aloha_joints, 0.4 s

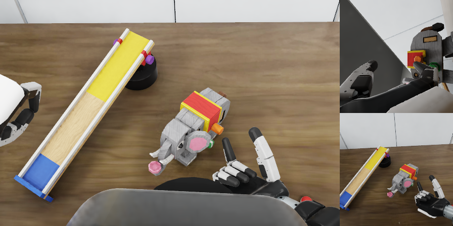R joints -5 -25 31 -35 133 -11 -53, 389 -90 118, 89 24 39, 23 52 -82, 71, tips -5 93 187, -5 183 182, -14 122 115, -33 124 111, -52 127 109. L joints -2 44 16 -46 32 6 -51, 374 254 258, 41 -24 -88, 75 -45 48, 0, tips 8 140 168, 7 155 171, 17 123 114, 36 124 110, 55 127 108. Camera -5 -6 864, 52 5 -85, 0 -100 -6
[-0.041, 0.768, 0.275, -0.807, 0.560, 0.111, -0.896, 0.00, 0.008, 0.140, 0.168, 0.007, 0.155, 0.171, 0.017, 0.123, 0.114, 0.036, 0.124, 0.110, 0.055, 0.127, 0.108, -0.080, -0.440, 0.549, -0.611, 2.328, -0.197, -0.922, 0.68, -0.005, 0.093, 0.187, -0.005, 0.183, 0.182, -0.014, 0.122, 0.115, -0.033, 0.124, 0.111, -0.052, 0.127, 0.109]

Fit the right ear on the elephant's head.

[-0.041, 0.768, 0.275, -0.807, 0.560, 0.111, -0.896, 0.00, 0.008, 0.140, 0.168, 0.007, 0.154, 0.171, 0.017, 0.123, 0.114, 0.036, 0.124, 0.110, 0.055, 0.127, 0.108, -0.013, -0.446, 0.437, -0.589, 2.201, -0.118, -0.832, 0.76, -0.005, 0.094, 0.187, -0.005, 0.183, 0.182, -0.014, 0.122, 0.115, -0.033, 0.124, 0.111, -0.052, 0.127, 0.109]
